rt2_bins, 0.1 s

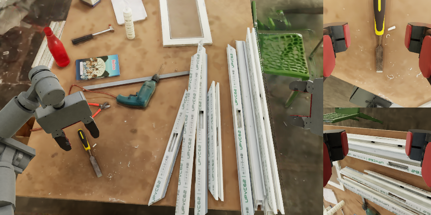R 572 -451 275, 54 0 -84, -84 -1 -54, 106. L 444 405 98, -4 -2 -100, 47 -88 0, 106. Camera 17 27 1205, 48 3 -88, 6 -100 -1

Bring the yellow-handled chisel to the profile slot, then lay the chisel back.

1 128 128 128 128 128 128 0 128 128 128 128 128 128 1
